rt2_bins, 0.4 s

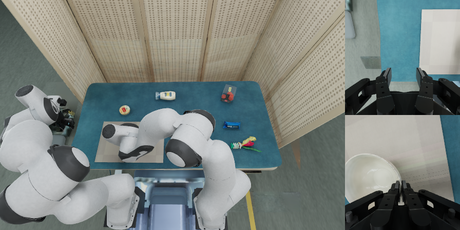R 312 248 91, 20 -5 -98, -95 24 -20, 4. L 333 558 270, 0 0 -100, 1 -100 0, 45. Camera -92 -49 1166, 50 2 -87, 3 -100 -1

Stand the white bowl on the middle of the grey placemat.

0 122 139 118 128 128 128 255 128 128 128 128 128 128 122
